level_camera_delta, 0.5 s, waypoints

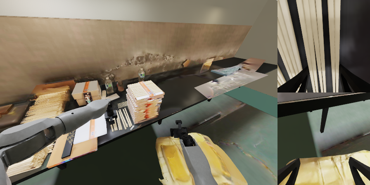R 337 726 452, 7 60 79, 99 -12 1, 89. L -248 691 519, 0 100 0, -93 0 -37, 54. Base. Camera 703, 0 58 81, 100 0 0

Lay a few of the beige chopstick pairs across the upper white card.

L500500500500500500479 B500500500
